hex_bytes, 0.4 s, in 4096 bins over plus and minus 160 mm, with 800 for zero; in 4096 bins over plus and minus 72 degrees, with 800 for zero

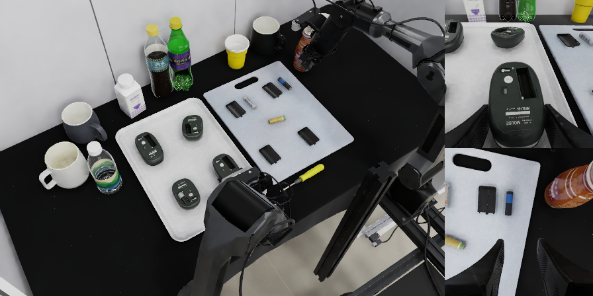R 237 813 845, -20 95 25, 76 -1 65, 36. L 23 924 540, -40 44 80, 88 -4 47, 57. Camera 952, 0 83 56, 100 0 0

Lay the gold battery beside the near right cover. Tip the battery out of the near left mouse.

7836B48A68737CB65EA347D87FA80C80B7FE817D74
